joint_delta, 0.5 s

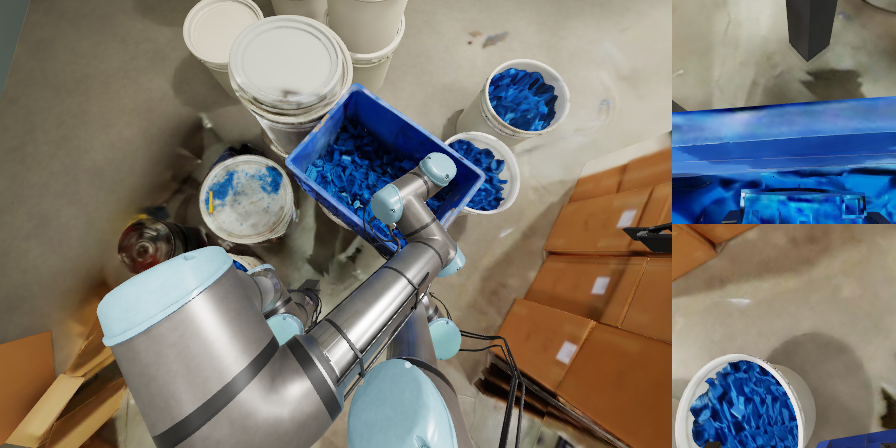R joints 35 -112 92 -88 -94 -92, 316 -481 982, 12 -30 -95, -58 76 -31, 87. L joints 35 -77 105 -103 -98 -14, 347 -96 624, -26 15 -95, 64 77 -5, 68. Camera 248 74 1308, 13 1 -99, 2 -100 -1

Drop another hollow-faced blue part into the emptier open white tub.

L597330520630534579487
